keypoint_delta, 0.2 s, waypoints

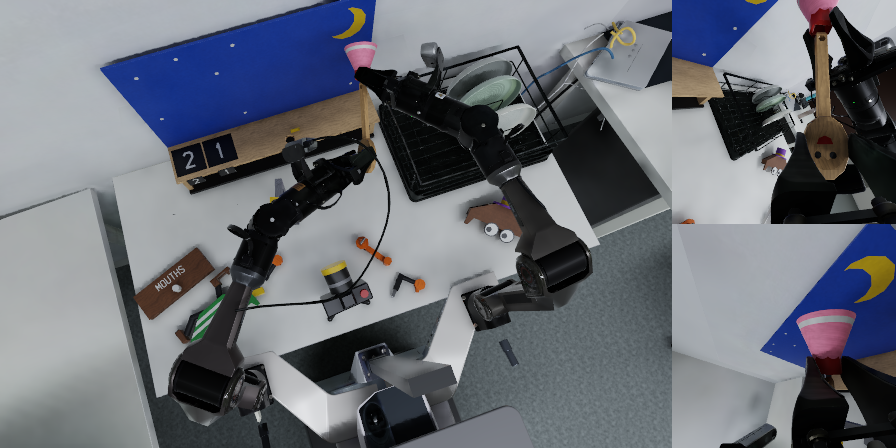R 52 662 472, -84 12 53, 34 87 35, 28. L 42 707 336, 71 23 67, 52 -81 -27, 48. Camera 1080, 0 96 28, 100 0 0

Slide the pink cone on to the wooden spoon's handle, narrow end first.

R501502496509524510489475490 L500500500477536512523464488
